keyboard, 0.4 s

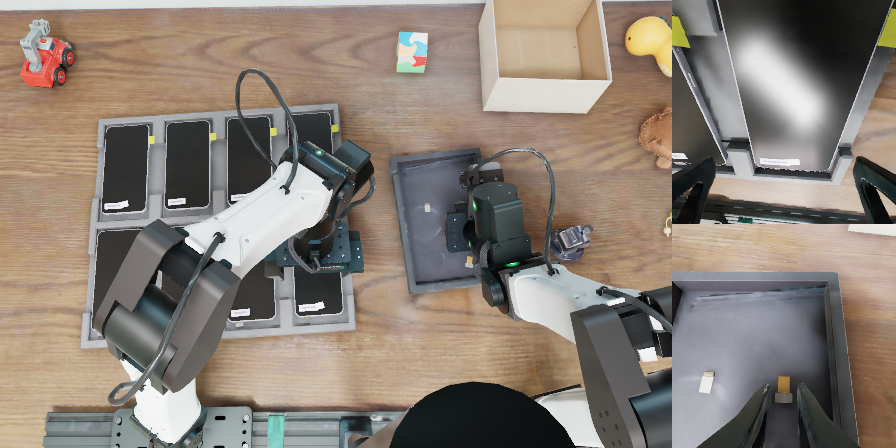R 198 854 327, -7 71 70, 99 0 10, 19. L -49 831 212, -6 97 -23, 100 7 7, 92. Camera 885, -2 94 33, 100 2 0

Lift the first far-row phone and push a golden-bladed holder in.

R> d1 r1 L> a39 r11 w21 i1
